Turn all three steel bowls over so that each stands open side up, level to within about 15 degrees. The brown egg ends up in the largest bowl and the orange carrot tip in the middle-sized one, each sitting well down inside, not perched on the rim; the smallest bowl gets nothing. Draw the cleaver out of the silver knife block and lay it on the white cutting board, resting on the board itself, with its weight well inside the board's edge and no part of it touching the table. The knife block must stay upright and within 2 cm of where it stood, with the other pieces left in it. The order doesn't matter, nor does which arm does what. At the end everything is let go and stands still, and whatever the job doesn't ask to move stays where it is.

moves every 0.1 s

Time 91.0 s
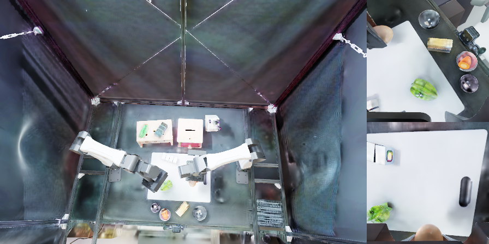C567 R512811289488599505599512495039 L468805290552579469445504417062

R522498474498491496490 L517486528498494487492
R520499471498490496490 L518487530498494486492
R522499463499487496490 L520488539498491486500
R517499471499490496490 L516488530499493487500
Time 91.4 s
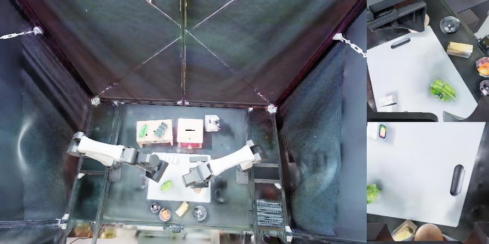C567 R518810280490599504599510508039 L472804301562574474454507411056

R512498470499490496490 L518486528500494487494
R508498467498490496490 L520486530501494486495
R507499459499487496490 L522486539501491486500
R506502466499490496490 L517487531502493488500
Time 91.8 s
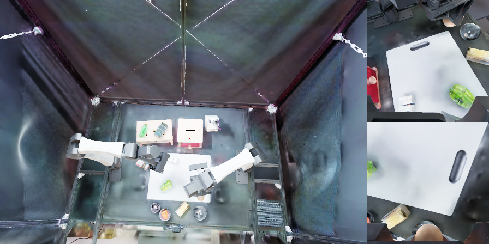C567 R521809270491600502598509520039 L477803311570569481463511408049

R505506466499491495490 L519486529502495487500
R503508465499491495490 L521486531503495487500
R501510457500489495490 L524487539503493487500
R502509464499491495490 L519489531503494489500
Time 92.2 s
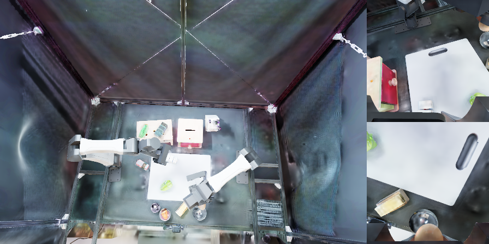C567 R522811260493600502595506530039 L482801321577563488472516405049

R501515472499493495490 L521491529504495490494
R500521479499495494490 L522491531504496489494
R498527476499495494490 L526491539505494489500
R497522478498496496490 L520491531504495490500
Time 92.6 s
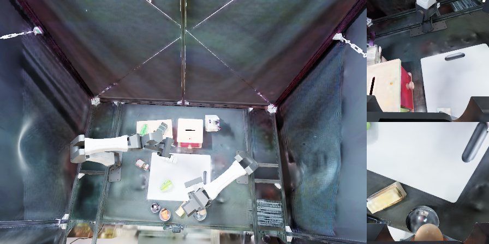C567 R522817255499600503594500535039 L488801331581558495480520404044

R497512481497497498490 L522488529505497490500
R497503487497498500490 L525485531505497489500
R497501490497499500490 L528486540506496488500
R498502491 L524483532506497489500
